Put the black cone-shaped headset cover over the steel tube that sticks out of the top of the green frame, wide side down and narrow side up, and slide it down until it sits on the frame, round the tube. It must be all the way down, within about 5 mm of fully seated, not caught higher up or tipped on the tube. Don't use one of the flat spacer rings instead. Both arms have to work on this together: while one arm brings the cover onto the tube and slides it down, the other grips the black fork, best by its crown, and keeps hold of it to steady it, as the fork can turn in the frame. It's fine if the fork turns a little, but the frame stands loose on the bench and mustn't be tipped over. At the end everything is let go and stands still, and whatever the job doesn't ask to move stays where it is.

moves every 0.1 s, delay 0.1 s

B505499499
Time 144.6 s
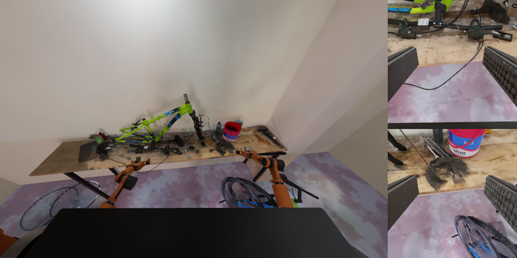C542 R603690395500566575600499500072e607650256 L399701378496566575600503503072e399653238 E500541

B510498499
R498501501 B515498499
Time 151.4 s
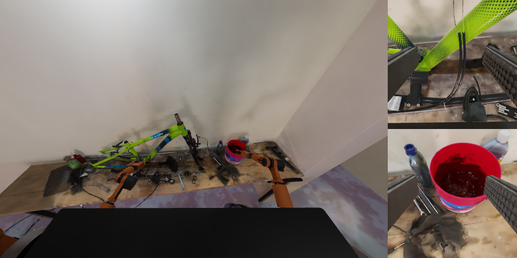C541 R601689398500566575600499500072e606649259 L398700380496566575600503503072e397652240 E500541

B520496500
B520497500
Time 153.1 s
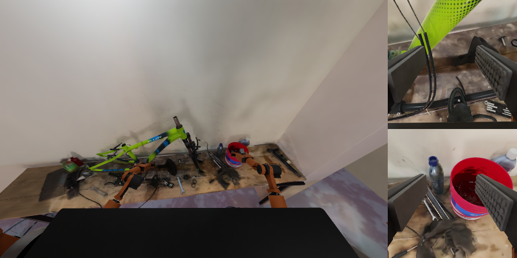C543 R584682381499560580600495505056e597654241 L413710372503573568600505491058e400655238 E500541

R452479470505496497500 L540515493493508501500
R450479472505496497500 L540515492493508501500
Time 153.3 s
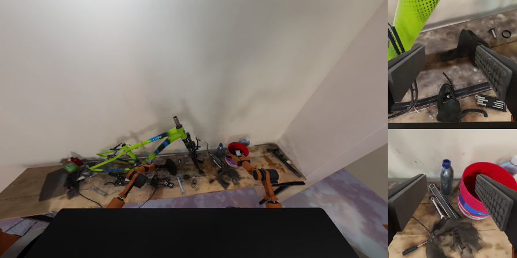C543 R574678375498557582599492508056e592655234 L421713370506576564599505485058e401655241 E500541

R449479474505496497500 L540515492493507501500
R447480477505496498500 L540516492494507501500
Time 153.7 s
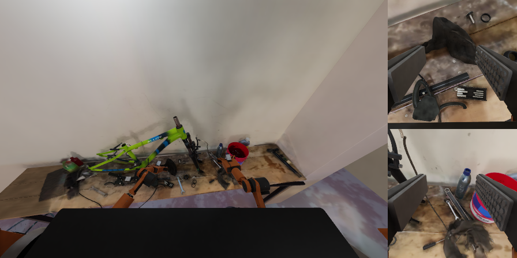C543 R552669364496551586598487513056e579653223 L438720367511583555596504474058e407654247 E500541

R442482487505496497500 L539515492494507501500
R441484491505496498500e473493494 L540516491494507501500
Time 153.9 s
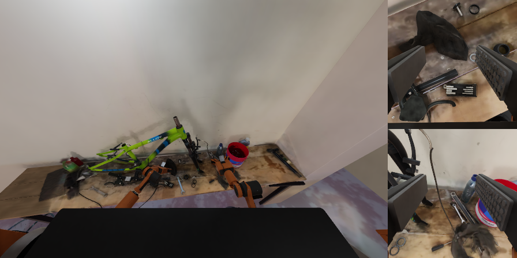C543 R541665361495547588598484514056e571652219 L447724365513585550595504469058e410654250 E500541

R441486494505496498500e477494500 L539517490494507501500
R441486498505496497500 L539516490494507501500e506495520
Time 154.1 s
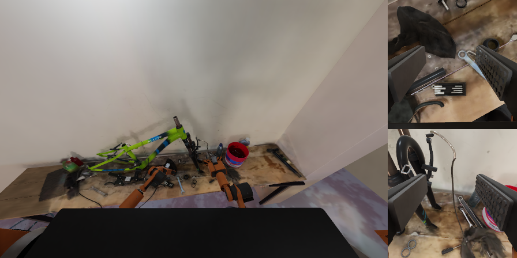C543 R528662359493545589597483517056e565650218 L455727363515588546593503464058e413653253 E500541

R440486501504497497500 L538516490494506501500e505494522
R446487501504497498500e481496516 L533514491495506501500
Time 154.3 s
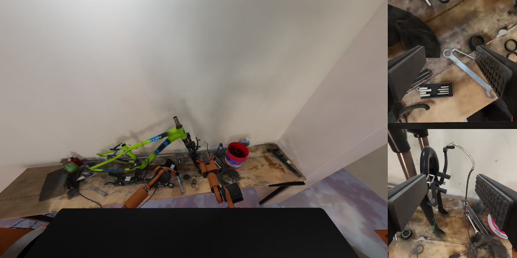C543 R516660359492542590596480518056e559648219 L464731360517590541591502458058e415652257 E500541

R452488501504497498500e493501522 L530513492496505501500
R464491502503498497500 L525510494497504500500
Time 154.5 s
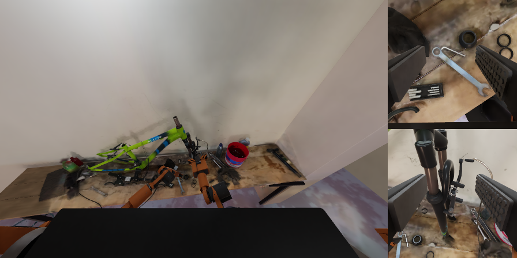C543 R504657359490539591596479520056e555647221 L470734358517592536589501455058e418651260 E500541

R471492502503499499500 L520508495498503500500e501495515
R479494501e503503518 L513506496498502500500e495496515
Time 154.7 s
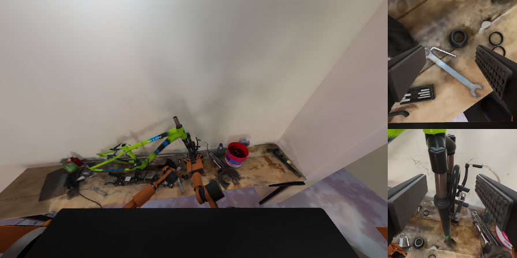C543 R498656359490538592595477520056e553647225 L475736357518592534588500453058e420650263 E500541

R486497500501499499500e511507523 L507504498
R496499502 L504501500
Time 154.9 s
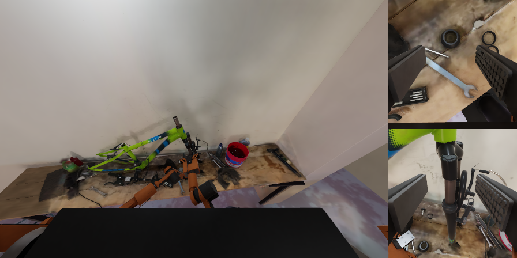C543 R493654359489536592595476521056e553647228 L478737356519593533587499451058e419649265 E500541

hold
hold
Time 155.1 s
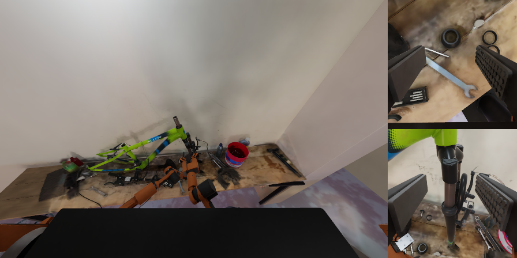C543 R493654360489536593595475521056e554647230 L478738356519593532587499451058e419649266 E500541

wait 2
R499502505 L501507503500501501500
R498504510 L503513506
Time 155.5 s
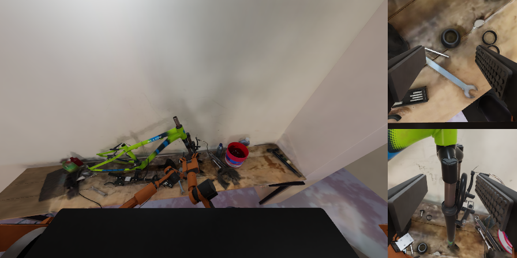C543 R492654360489536593595475521056e554647231 L478738356518593532587500451058e419649266 E500541

R497505516e511504528 L506518510
R496506519e514504535 L507523512e505489523
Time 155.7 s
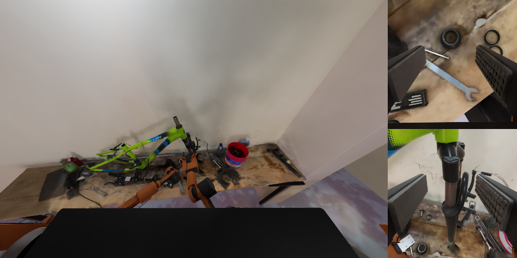C543 R492656362489536592595476521056e555648234 L479742357518593532587500450058e421648268 E500541

R498507524 L508528513e508485529
R497509526 L507531515
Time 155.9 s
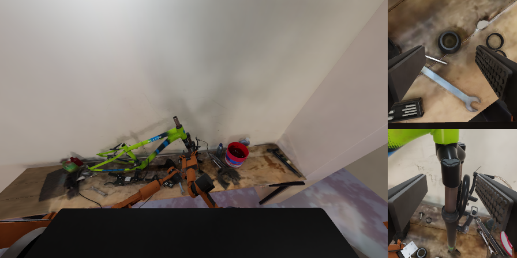C543 R491657367489536593595475521056e557648241 L480747360518593532587500451058e423645273 E500541

R497508523 L507527513
R497506520e510499529 L508521511
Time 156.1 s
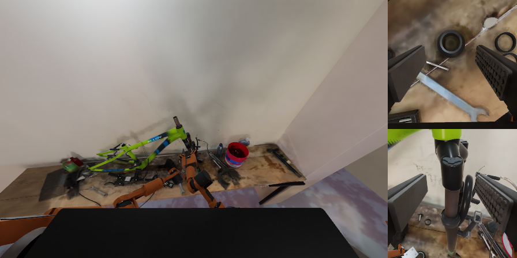C543 R491659372489536592595475521056e557648246 L481754362518593532587500450058e427641279 E500541

R498505516e513499529 L506517509
R500504514 L505512507501501499500
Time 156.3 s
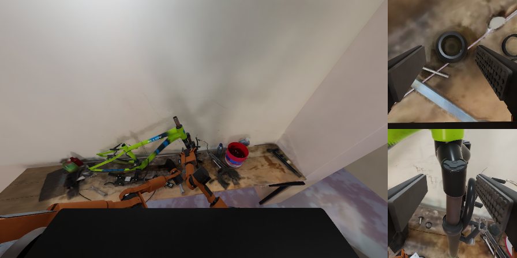C543 R489660375489536593595476521056e558647251 L482759364518593532587500451058e433635285 E500541

R499502507 L504504504
R500500502 L502499503
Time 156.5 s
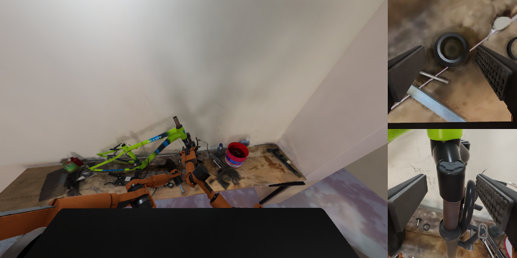C543 R490661378489536593595475521056e559647255 L483762365519593533587500451058e438629291 E500541

Re506501506
Re505501505
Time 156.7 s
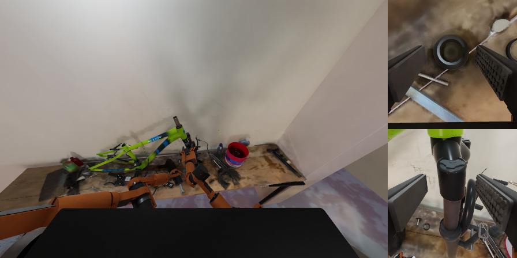C543 R489662378489536592595476521056e559647255 L483761365519593533587500450058e439628292 E500541

hold
hold
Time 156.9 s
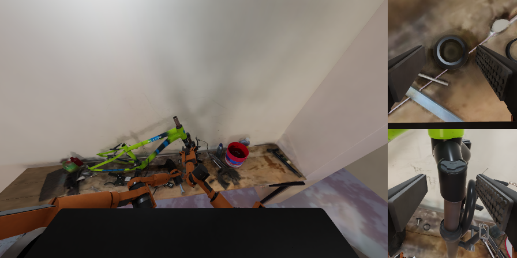C543 R489661378489536593595476521056e560647256 L483761365519593533587500450058e439628292 E500541

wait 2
R499501502 L501503501503500498500
R499502504 L501506502506499497500
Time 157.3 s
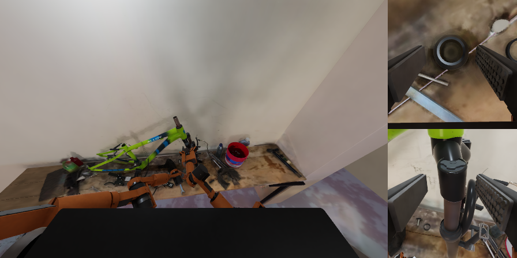C543 R490662378489536592595476521056e560647256 L484761366520592534587500450058e439629291 E500541

R500502504e508500511 L498508499506500497500e482519486
R500501503500499500500e510500513 L500506499506501497500e487513490
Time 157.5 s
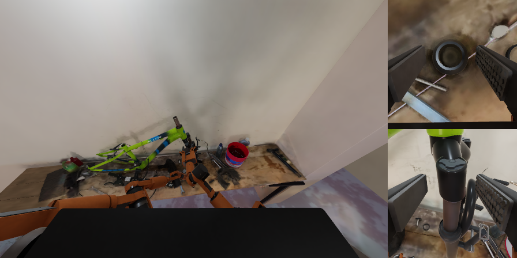C543 R489662379489536592595476521056e560647257 L484762366522590538587499452058e436632289 E500541

R501501503 L499505500504500498500
R500501502 L500503500503501499500
